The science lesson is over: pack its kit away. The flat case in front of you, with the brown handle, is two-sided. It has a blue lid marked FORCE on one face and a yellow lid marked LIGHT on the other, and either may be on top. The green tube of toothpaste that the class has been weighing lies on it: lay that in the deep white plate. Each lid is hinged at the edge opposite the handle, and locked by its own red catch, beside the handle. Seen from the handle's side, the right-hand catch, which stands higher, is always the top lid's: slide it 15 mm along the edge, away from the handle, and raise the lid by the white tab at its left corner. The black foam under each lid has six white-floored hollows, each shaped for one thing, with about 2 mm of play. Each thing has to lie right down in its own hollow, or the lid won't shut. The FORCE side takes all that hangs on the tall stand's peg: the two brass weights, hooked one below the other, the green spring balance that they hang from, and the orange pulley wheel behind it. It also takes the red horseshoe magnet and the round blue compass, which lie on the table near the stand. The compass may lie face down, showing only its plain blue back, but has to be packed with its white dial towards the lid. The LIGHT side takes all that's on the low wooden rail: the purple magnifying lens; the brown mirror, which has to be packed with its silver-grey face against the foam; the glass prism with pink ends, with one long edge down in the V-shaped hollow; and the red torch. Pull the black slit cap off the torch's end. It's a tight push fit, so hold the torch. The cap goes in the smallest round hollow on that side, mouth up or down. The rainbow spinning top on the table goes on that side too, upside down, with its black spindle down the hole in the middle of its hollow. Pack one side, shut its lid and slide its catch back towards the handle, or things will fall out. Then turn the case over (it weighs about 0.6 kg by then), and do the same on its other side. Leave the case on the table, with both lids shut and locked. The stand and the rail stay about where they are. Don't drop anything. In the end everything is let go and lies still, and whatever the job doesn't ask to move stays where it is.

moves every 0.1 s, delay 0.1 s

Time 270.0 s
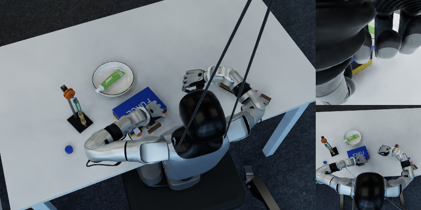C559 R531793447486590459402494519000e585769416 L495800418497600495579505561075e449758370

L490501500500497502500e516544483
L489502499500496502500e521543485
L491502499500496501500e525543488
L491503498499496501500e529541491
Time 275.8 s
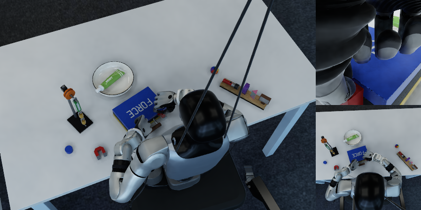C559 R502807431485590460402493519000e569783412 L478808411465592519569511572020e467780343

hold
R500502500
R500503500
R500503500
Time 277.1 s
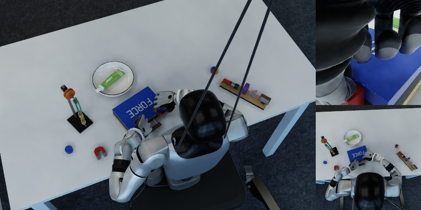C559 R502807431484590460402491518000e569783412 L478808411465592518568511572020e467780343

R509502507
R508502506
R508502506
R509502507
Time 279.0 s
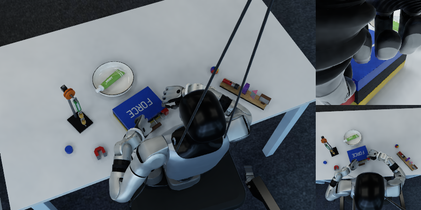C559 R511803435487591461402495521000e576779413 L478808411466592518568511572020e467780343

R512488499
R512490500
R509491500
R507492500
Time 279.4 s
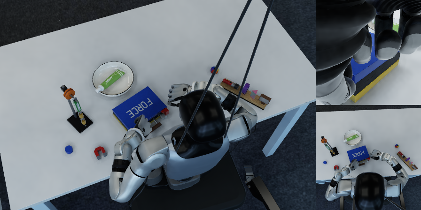C559 R517801436486591460402494520000e580778412 L478808411466592518568511572020e467780343

R506493500
R505494499
R505494499500499501500
R505494500
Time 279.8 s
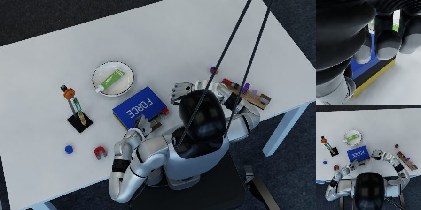C559 R520800436486591460402494520000e582776412 L478808411466592518568511572020e467780343

R503495500
R500495500
R498496499
R499497499
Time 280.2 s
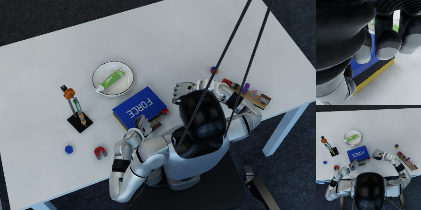C559 R521799436487591460402495520000e583776412 L478808411466592518568511572020e467780343

R498497499
R498497499
R499497500
R499498500
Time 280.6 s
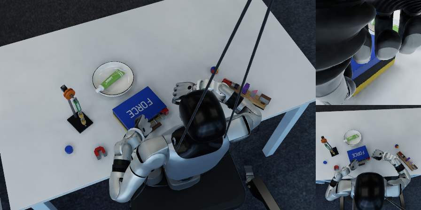C559 R521798436487591460402494519000e583776412 L478808411466592518568511572020e467780343

hold
hold
hold
L499490501495500496490
L498481502489500491490
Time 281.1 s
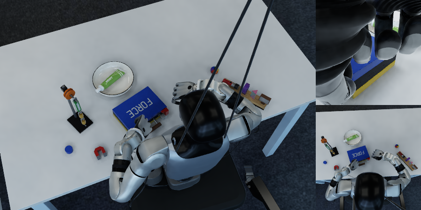C559 R521798436486591460402493519000e583776412 L478808411466592517568512572020e466780344

L497475504484500488490
L498474504483499485490
L498474505483499484490
L497475506483499484490
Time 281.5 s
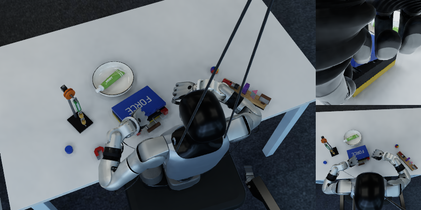C559 R521798436486591460402493519000e583776412 L477800412477597501570516569020e457775354

L496475508483499484490
L495476509483498484490
L493477511483498483490
L492477512483498483490
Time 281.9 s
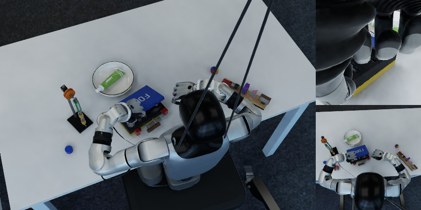C559 R521798436486591460402493519000e583776412 L475791415492598481573519566020e451766364

L491478513483499484490
L491479514483498484490
L491482514485499485490
L491484514486498485490
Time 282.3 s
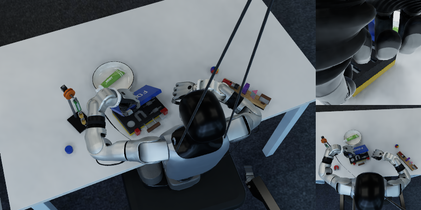C559 R521798436486591460402493519000e583776412 L471784420508592461576520562020e450760375

L492488511489498488490
L494491509491498491490
L496493508494499493490e504487517
L497493507495500495490e505486516
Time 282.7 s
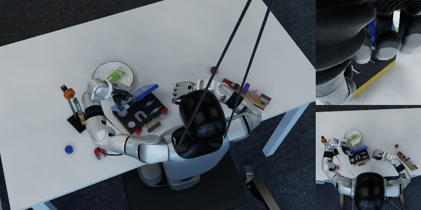C559 R521798436486591460402493519000e583776412 L468781423519584450577519561020e452757384

L499496505497500497523
L500497503499499498523
L501498502500500499516
L504492506504499497500
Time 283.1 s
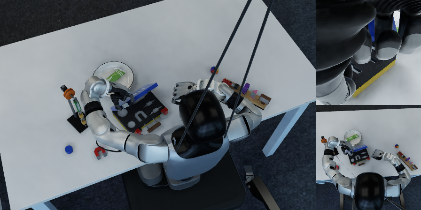C559 R521798436486591460402493519000e583776412 L467781423520580443577523559035e453754387

L504491507504499497500
L504491507504500497500
L504493505504500498500
L502496503503500498500
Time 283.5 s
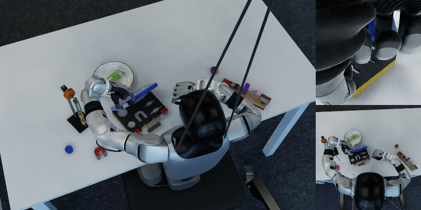C559 R521798436486591460402493519000e583776412 L467780424522581445577520560036e453754387

L501498502
hold
hold
hold
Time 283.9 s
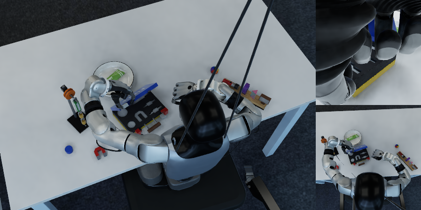C559 R521798436486591460402493519000e583776412 L468780424522581446577519560036e453754387

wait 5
L503492495
L507483491500498500500
L508480486501492497500
L507482485502487494500
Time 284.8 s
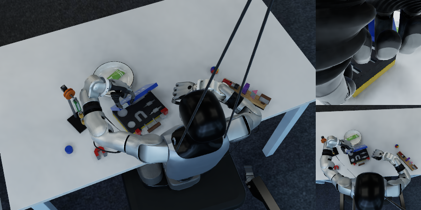C559 R521798436486591460402493519000e583776412 L468776423524582448576518562036e451752383

L504487486503483492500
L503489489504482492500
L502492492505480491500e496482463
L501493493505480491500e499480465
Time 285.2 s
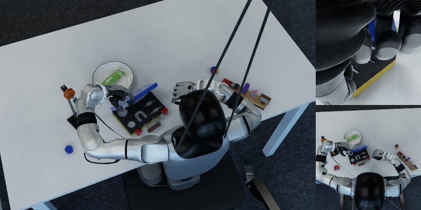C559 R521798436486591460402493519000e583776412 L469771418541581457563510577036e447747370

L499496494505479491506
L499500495504480490506
L497499497505479491500
L497500498506479490500
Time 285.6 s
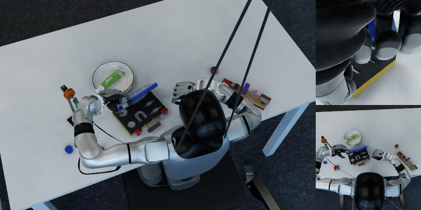C559 R521798436486591460402493519000e583776412 L468770415558577473542500591039e448740358

L495502499505479491500
L495505499504479490500
L493508500504478491500
L492511500504478491500
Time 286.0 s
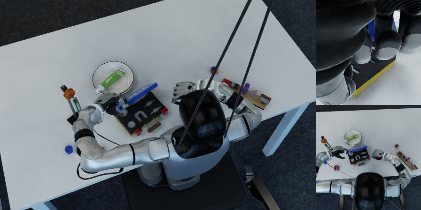C559 R521798436486591460402493519000e583776412 L467771415570571494518490598040e451732353

L490513500503478491500
L490515500502478491500
L488517501502477491500
L487519502502477492500
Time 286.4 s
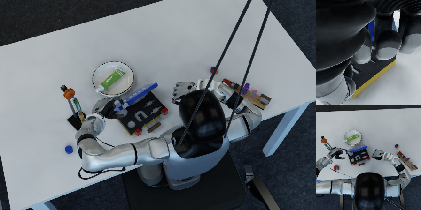C559 R521798436486591460402493519000e583776412 L464774416576562517491484598040e452730352

L486521502502477492500
L487523503502478492500
L486526504501478492500
L487526504501480493500
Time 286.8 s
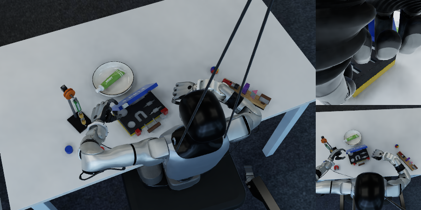C559 R521798436486591460402493519000e583776412 L461779418575552540464481592040e451733352

L488521502499485495500
L490518500499489497500
L491517500499491498500
L492517500498492498500
